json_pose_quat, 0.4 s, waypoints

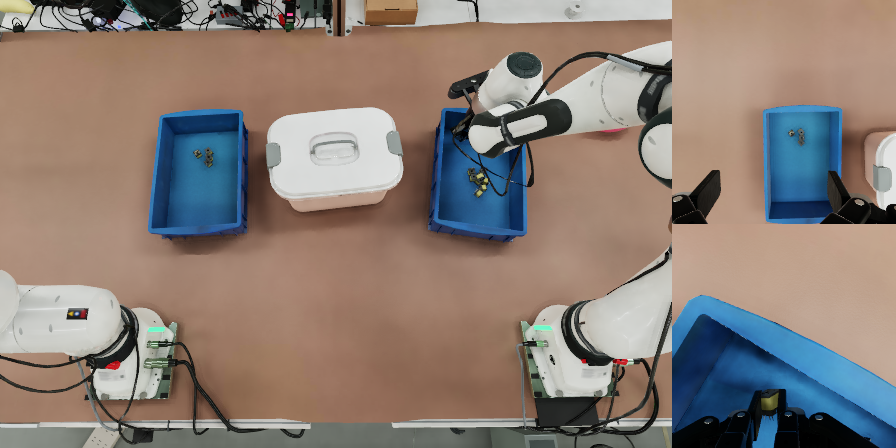R 545 -341 45, 16 4 -99, 39 -92 3, 17. L 569 474 472, 4 -4 -100, 4 -100 4, 90. Camera -87 23 1040, 35 0 -94, 0 -100 -1
{"right": {"position": [0.545, -0.341, 0.045], "rotation": [0.002, -0.976, -0.201, -0.080], "gripper": 0.017}, "left": {"position": [0.569, 0.474, 0.472], "rotation": [0.022, 0.999, 0.020, 0.018], "gripper": 0.090}}

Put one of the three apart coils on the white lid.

{"right": {"position": [0.496, -0.243, 0.189], "rotation": [0.018, -0.911, -0.408, -0.061], "gripper": 0.000}}
